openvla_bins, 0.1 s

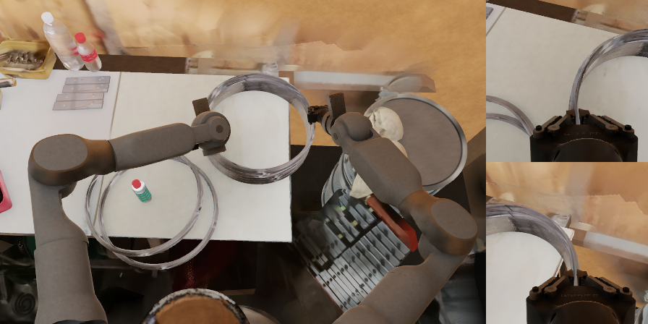R 218 -176 1341, -20 -33 92, 96 -25 12, 7. L -121 -94 1300, -13 -7 99, 96 -26 11, 8. Camera 1259, 2 -40 -91

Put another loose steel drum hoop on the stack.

128 128 128 129 129 128 70 128 128 128 128 127 129 70
